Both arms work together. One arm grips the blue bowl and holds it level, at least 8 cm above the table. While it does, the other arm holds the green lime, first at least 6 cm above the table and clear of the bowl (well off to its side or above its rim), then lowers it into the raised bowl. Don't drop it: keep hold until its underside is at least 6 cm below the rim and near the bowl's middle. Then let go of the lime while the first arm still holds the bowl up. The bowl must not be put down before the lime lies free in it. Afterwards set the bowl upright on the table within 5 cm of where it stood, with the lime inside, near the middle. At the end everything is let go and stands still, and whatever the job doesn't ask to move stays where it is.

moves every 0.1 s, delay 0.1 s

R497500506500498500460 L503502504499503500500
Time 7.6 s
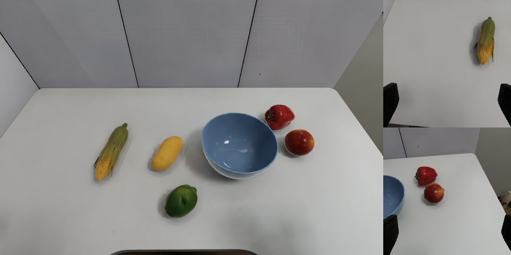C549 R582557281512548587599501485100 L415574276490564576599502511100

R494501511499497500460 L506504508498506499500
R484502531497491500460 L521512521495516499500
R474503549496485500479 L533518532492523498500
R468505562496481500492 L546523537491528498500
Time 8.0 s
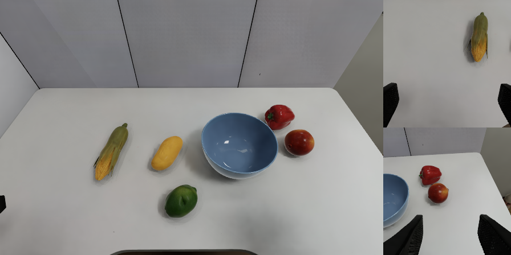C549 R579558286507551586600501491049 L418577280499567574600501501100

R466506567496479501500 L555524537490529498500
R467509567496478501500 L561524532490527499500
R467511565496477501500 L564523528490526499500
R470514562496476501500 L566523522490522500500
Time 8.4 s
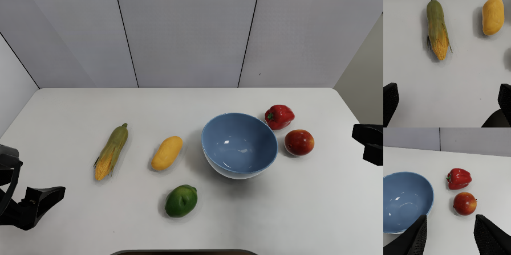C549 R565563308483559579598502519045 L438586292524578558593498464100

R472514560497476501500 L566523518490520502500
R473516559497475501500 L570521513490519502500
R474520559497474500500 L572518511490518502500
R477526557496472501500 L573519506490517503500
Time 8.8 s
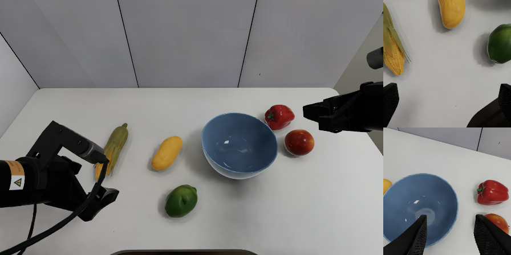C549 R556569324463564568590506543045 L456594296531585542584496446100

R477531553495469502500 L575520501489516504500
R479537548493467503500 L571519497490514505500
R482539544493466503500 L567517494491513505500
R488540537494467503500 L547512494493509504500
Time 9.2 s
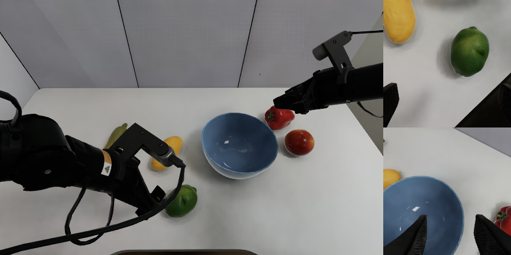C549 R548583344441569543568514572045 L482602297531592523572493431100

R493539531494469503500 L529509494494506504500
R497529519496477502500 L513505495496503503500
R500519509497485501500 L506502496
R500508501498492501500 L503501497
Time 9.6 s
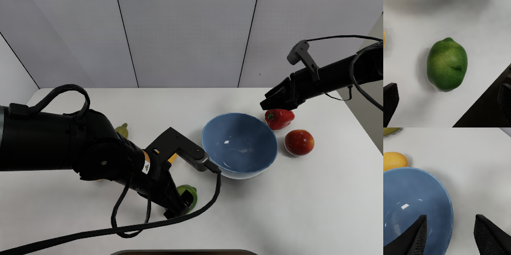C549 R547594353431569523548520585045 L489604296530594518569492428100

R501502499499495501500 L502501498
R501500498500497501500 L502501498
R501500498 L503501498
R501500498 L502500498
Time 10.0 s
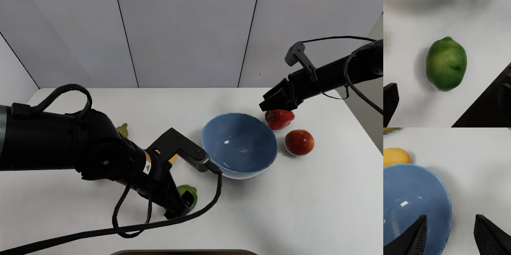C549 R547595353430569520545520587045 L489604296529594517569492428100

R501500498
hold
hold
hold
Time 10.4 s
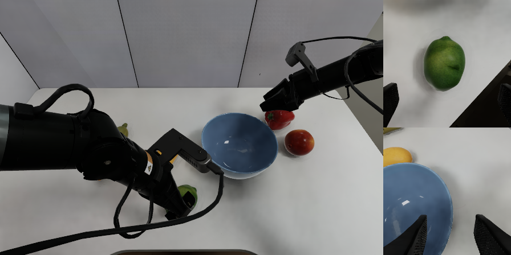C549 R547595353429568519543521588045 L490604295529594517569491428100

hold
hold
R498504500 L501505501
R495509501 L503510502
R487521503 L506524506502502500500
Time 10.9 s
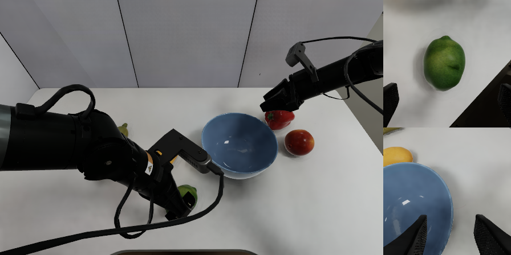C549 R547596352429568518542521588045 L490606295528595516569492428100

R480531506 L509535510503504499500
R477536506500501499500 L510541510503504499500
R477536505 L509542509503503500500
R482529504 L506534508
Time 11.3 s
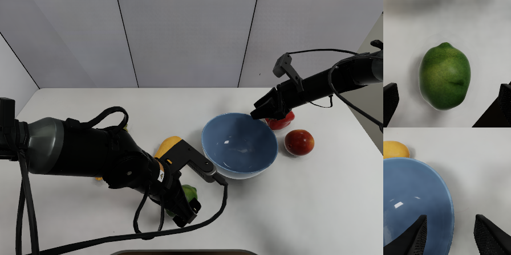C549 R542604353429569517542521589045 L493616298529594516566493425100

R486524503 L504527506
R491515502 L502516504
R494510501 L501509503
R497505501500501500460 L500504502501500499460
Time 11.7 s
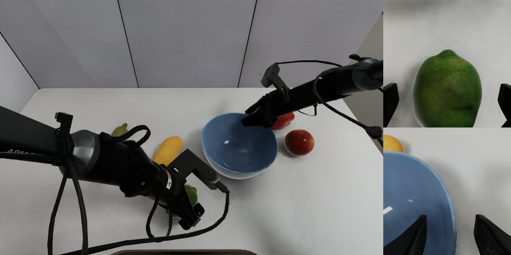C549 R537612354430569517542520589045 L495625299529594517566494425100

R498503501500501500460 L499502502501500499460
R498502500500501500471 L499502502501500499460
R498502500500501500491 L498502501501500499460
R498501500500501500495 L498501501500499500460
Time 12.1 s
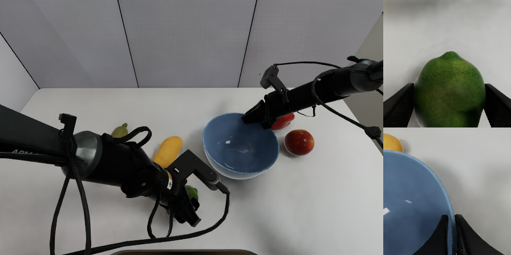C549 R537612354430569517542520589005 L495625299529594518565494424067

R498501500499501500495 L497501501500499500460
R499502500499501500495 L497502500
R499498500 L497496500
R499495500 L498489500
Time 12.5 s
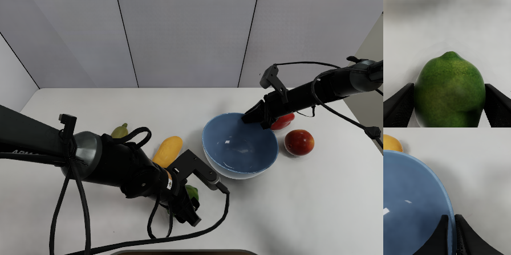C549 R537612354429569518542520588005 L495625299530594518565494424067

R500482500 L498467501
R500469499 L499446501
R500452499 L504428505501501499490
R499439498 L506421507502501498490
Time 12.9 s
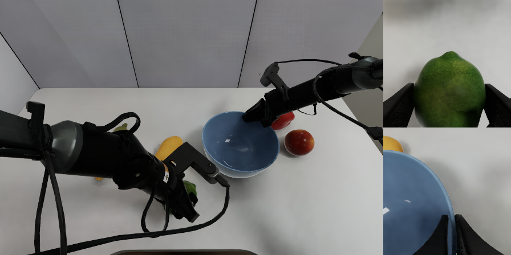C549 R537609354431570518543520588005 L494615299529594517565494424067

R499437495 L508419510502502497490
R499441492500497501495 L509419511503502497490
R500458490500497501495 L514420515504504496490
R502472490499497501495 L518422517505505494490
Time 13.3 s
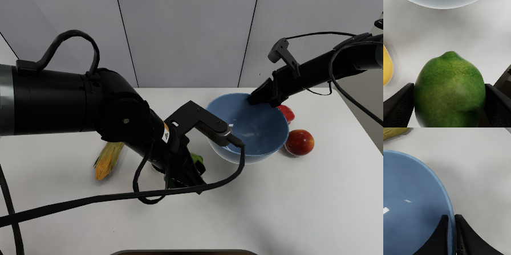C549 R537591354430569518542519589005 L499587304533592519564493423067

R502483492 L525428524507507492490
R501488495 L532432529508509489490
R502489498 L543448536511512486490
R502489499 L550463540512514485490
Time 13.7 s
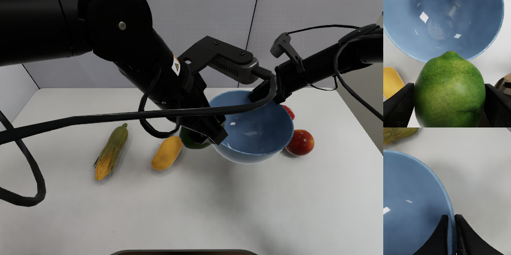C549 R537589352430569516540521589005 L509566315545586524556494417067

R502489499 L552482540513515485490
R502489499 L553492539514515484490
R502491499 L540495528512511487490
R501494500 L527494518509507490490
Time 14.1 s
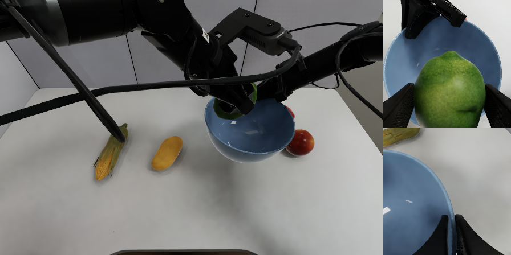C549 R537588352429569516540521589005 L523566326559576526543497410067

R500497500 L515491508505503493490
L508488504503502495490
L505488502502501497490
L504489502502500498490
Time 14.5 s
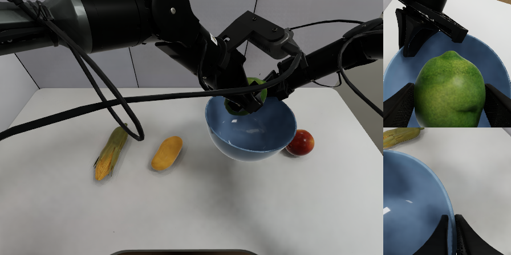C549 R537586352429569516540521589005 L527566329564572526538499408067

L503490502
L503491501
L502492501
L502494500
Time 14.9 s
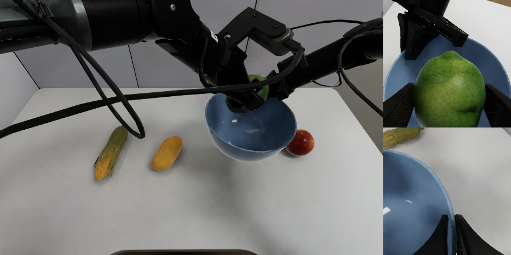C549 R537586352429569516540521589005 L528565330565571527538500408067

L501497499
hold
hold
hold
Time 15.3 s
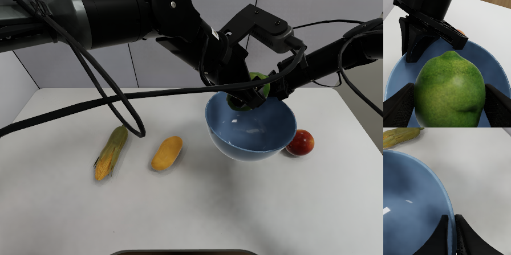C549 R537586352429569516540521589005 L528564329565571527538500408067

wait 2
L501505500499500501490
L502512501499500502490
L505532502497500507490
L508551503495500511490
L509558503494500512490
L508556503494501512490
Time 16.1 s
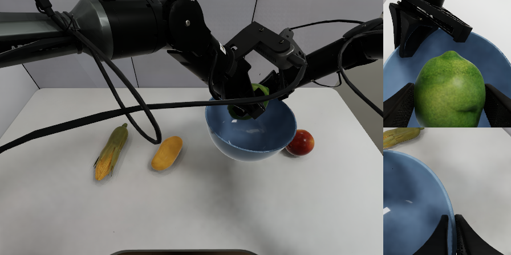C549 R537586352429569516540521589005 L530574330560576525538500408067

L507545502495501510490
L505536501496501509490
L503528500497500507490
L502523500497500506490
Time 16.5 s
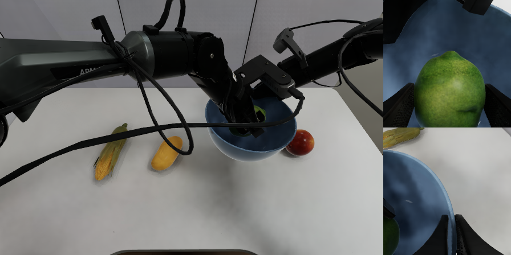C549 R537586352429569516540521589005 L533589331552583521538500408067

L501517499498500504490
L500512499498501503490
L500508499498501502519
L499506499499501502519
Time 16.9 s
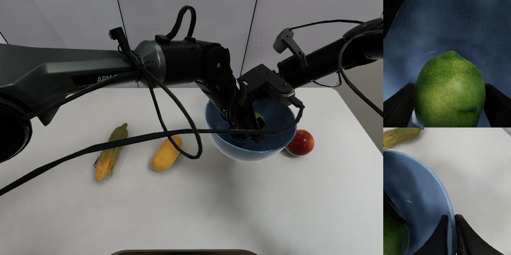C549 R537586352429569516540521589005 L533592331550584521538500408069

L499505498499501502515
L498505498
L498505498
L499505498
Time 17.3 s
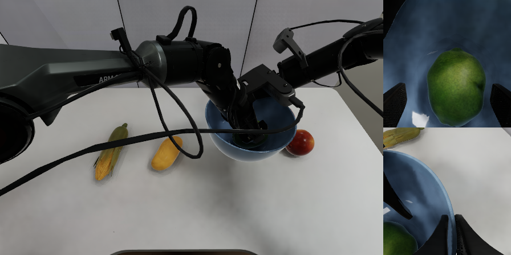C549 R537586352429569516540521589005 L533592331550584520538500408084

L499504499
L499502500
hold
hold
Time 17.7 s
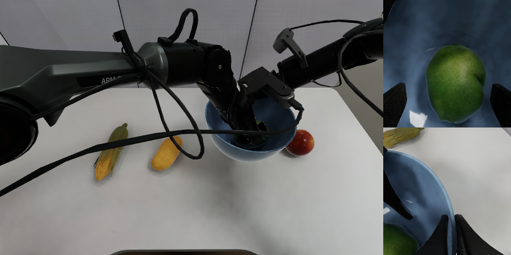C549 R537586352429569516540521589005 L533593331549585519538499407084

hold
L499494500500500499500
L498489500501500498500
L494469499503499493500
L491450498504499489500
L487435498505499485500
L486429500506498483500
R500502502 L478443509506495486500
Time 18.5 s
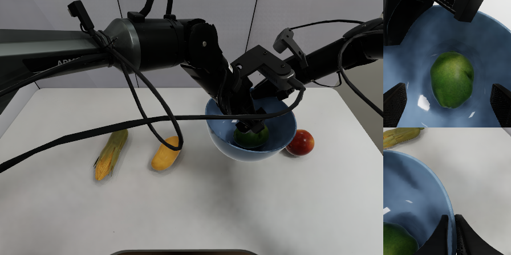C549 R537586352429569516540521589005 L530578330557579522537499407084

R500504505500501500495 L472457517504493489500
R500520507500502500495 L475477518502493494500
R499535509500503500495 L480490515501494497500
R500552508 L489497508500497498500
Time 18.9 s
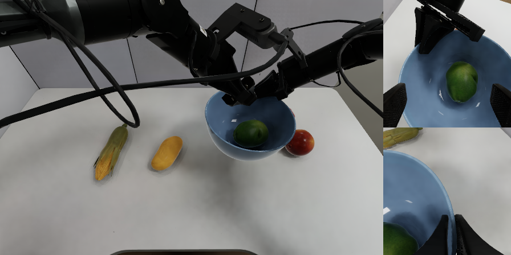C549 R538589353430569517542520589005 L522565335563572530543500410084

R500560505 L495498503
R499554503 L498497501
R499545501 L498497501
R500532500 L498497501
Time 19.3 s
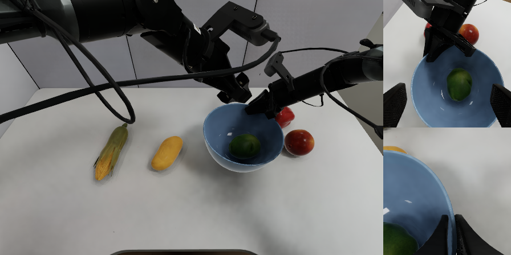C549 R538606354430569518542520589005 L521565335563572530543499410084

R500525499 L498497501
R499518499 L499497501
R499513498 L499497501
R499510498
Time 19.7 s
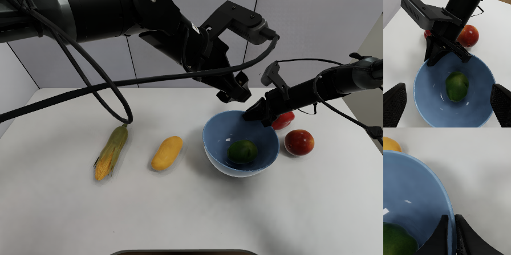C549 R538611355430569519542519589005 L521565335564571530544499410084

R500508497
R500508497
R499507497
R499507497
R500506497
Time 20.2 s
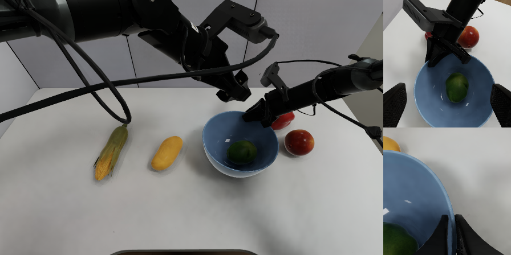C549 R537612355430569518543520588005 L521565335564571531544499410084

R500504498
R500503499
R500502499
R500502499
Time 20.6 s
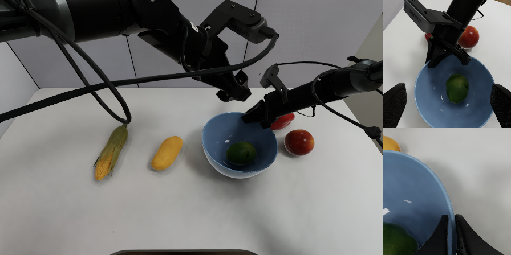C549 R537612355430569518543521588005 L521565335564571531544499410084

R500502499
R500502499
R500502499
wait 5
R500501499500500500539
R500501499500500500539
R501500500500500500528
R501497503501501500508
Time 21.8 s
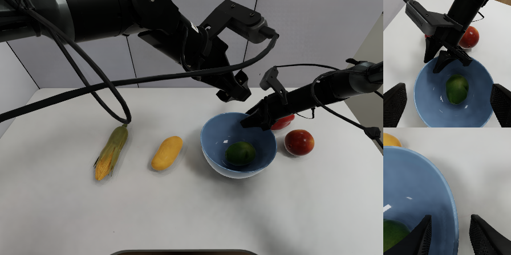C549 R537613353430569517543522588043 L521565335564571531544499410084

R501497503
R501497503
R501497502
R503493502
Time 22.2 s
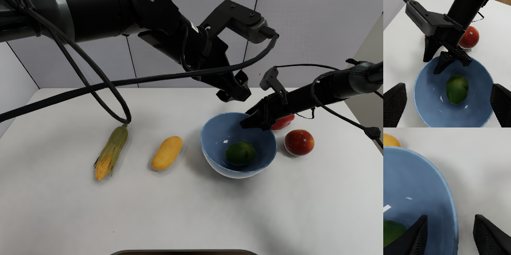C549 R537613354430569518543522588043 L521565335564571531544499410084

R505489501
R513474500
R522460499
R526452497
R526450496
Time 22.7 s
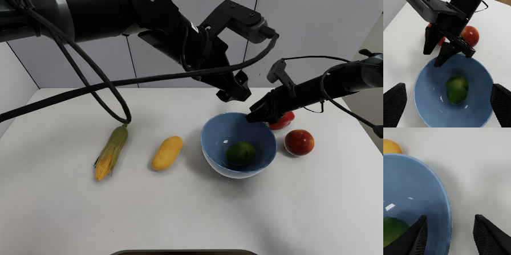C549 R543604355430568520544520587043 L521565335564571531544499410084

R518463495
R512476494
R506488495
R503494496
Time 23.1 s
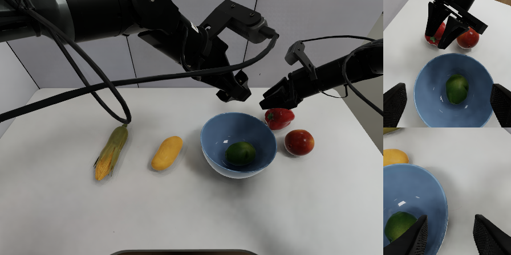C549 R547595354430568520544520587043 L521565335564571531544499410084

R502496497
R502496498
R502496498
R502496498
R501496498
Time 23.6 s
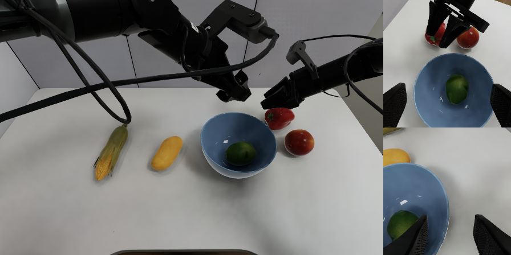C549 R548594354429568519544521587043 L521565335564571531544499410084

R501497499
hold
hold
hold
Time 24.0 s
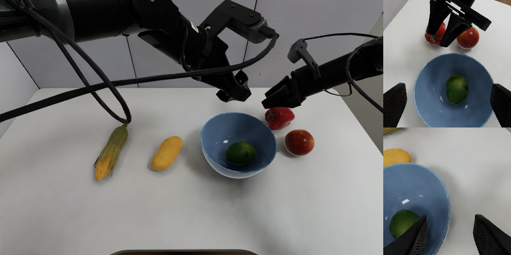C549 R548593354429568518543521588043 L521565335564571531544499410084

hold
hold
hold
hold
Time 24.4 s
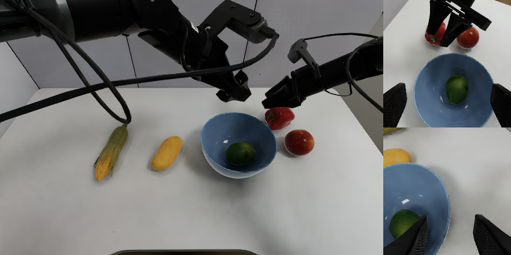C549 R548593354429568518543521588043 L521565335564571531544499410084

hold
hold
hold
hold
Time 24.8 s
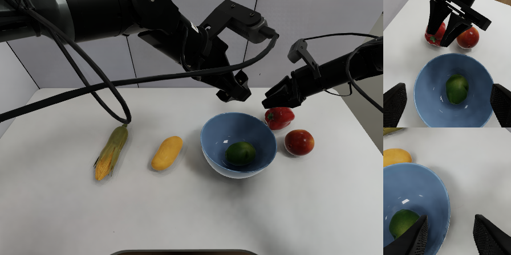C549 R548593354429568518543521588043 L521565335564571531544499410084

hold
hold
hold
hold
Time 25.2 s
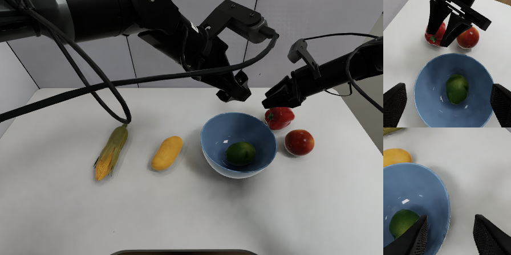C549 R548593354429568518543521588043 L521565335564571531544499410084

done
